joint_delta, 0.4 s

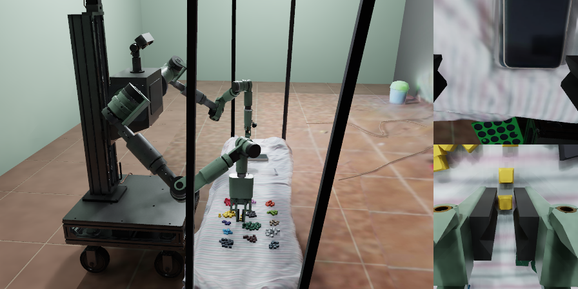R joints 136 -64 -106 -84 46 117 -57, 465 -352 13, 0 0 -100, 100 0 0, 12. L joints 41 68 -61 -98 -55 119 -62, 467 378 98, 1 0 -100, 9 -100 0, 75. Camera 515 -1774 859, -10 93 -34, 99 11 0

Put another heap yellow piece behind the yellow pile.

R516500508488508530508501 L500500500500500500500501
